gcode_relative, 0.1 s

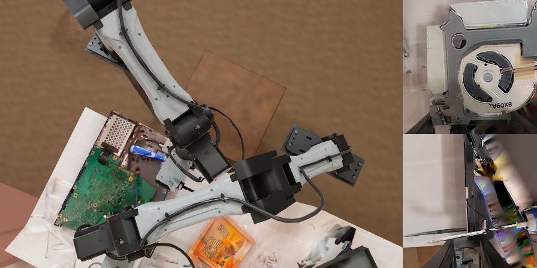R 185 -8 46, 23 -2 -97, 1 -100 2, 22. L 405 -19 31, 27 3 -96, 3 -100 -3, 59. Camera 224 59 791, -15 -8 -99, -46 89 0

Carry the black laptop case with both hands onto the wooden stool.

T1 G91 G1 X0.4 Y0.0 Z0.0 A-0.1 B0.1 C0.0 S0.0
T2 G91 G1 X0.2 Y-0.3 Z1.4 A-0.1 B-0.2 C0.0 S18.0
